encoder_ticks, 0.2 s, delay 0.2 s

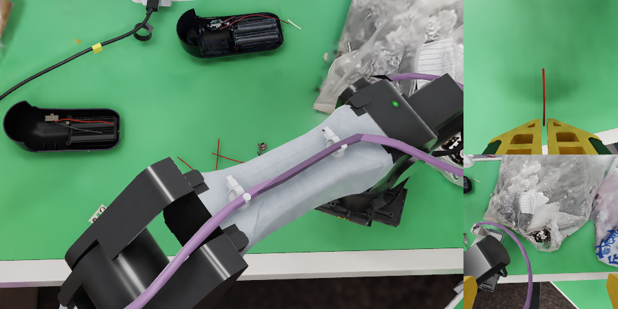R joints -13 78 98 -83 -6 -10, 277 -277 307, 46 -1 -89, -2 -100 -1, 93. L joints -56 129 102 -64 0 -37, 239 -127 29, 0 0 -100, -33 -95 0, 0. Camera 18 1 856, 33 0 -94, -3 -100 -1
1902,2932,3165,1100,1985,1934,93,1409,3516,3212,1325,2047,1624,0

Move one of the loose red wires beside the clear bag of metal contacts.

1902,2932,3165,1100,1985,1934,93,1404,3523,3192,1347,2046,1631,4
